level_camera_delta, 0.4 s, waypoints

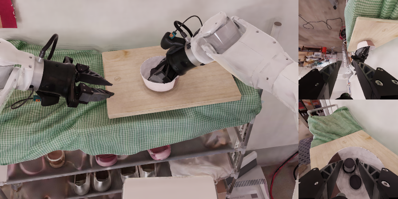R 13 731 754, -66 71 24, 36 3 93, 39. L -106 620 601, 85 48 21, -24 0 97, 38. Camera 1083, -1 74 67, 100 1 0

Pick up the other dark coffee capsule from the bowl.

R500500500499500500461 L500500500500500500501
